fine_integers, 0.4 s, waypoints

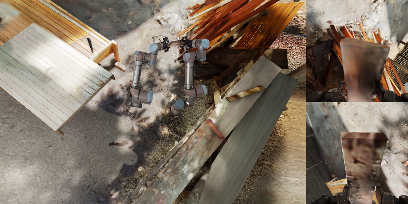R 421 -102 478, 38 70 -60, -70 -21 -68, 49. L 406 5 456, 71 -50 -50, 67 26 70, 56. Camera -804 84 1822, 37 -1 -93, 16 -98 8
42076,-10214,47841,-19248,11022,292,4933,40584,482,45594,14659,14990,1889,5650

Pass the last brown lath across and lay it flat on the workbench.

42132,-10188,47886,-19236,11005,277,901,36696,1601,49041,14703,14970,1818,8734
